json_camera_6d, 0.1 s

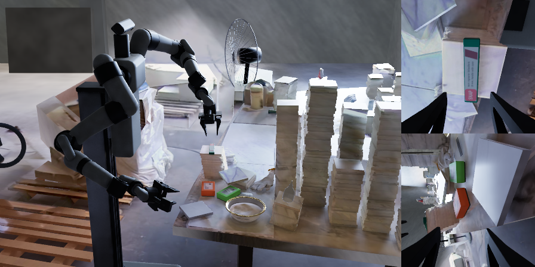R -99 242 1703, 80 14 59, -27 95 15, 45. L 49 -2 1982, 8 95 30, -100 6 7, 45. Camera 881, 0 -94 -34
{"right": {"position": [-0.099, 0.242, 1.703], "rotation": [0.540, 0.278, -0.794, -0.271, 0.951, 0.148], "gripper": 0.045}, "left": {"position": [0.049, -0.002, 1.982], "rotation": [-0.052, 0.302, -0.952, -0.995, 0.064, 0.075], "gripper": 0.045}}

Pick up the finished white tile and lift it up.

{"right": {"position": [-0.098, 0.257, 1.710], "rotation": [0.540, 0.286, -0.792, -0.265, 0.950, 0.163], "gripper": 0.044}, "left": {"position": [0.050, -0.001, 1.981], "rotation": [-0.052, 0.304, -0.951, -0.995, 0.063, 0.074], "gripper": 0.046}}
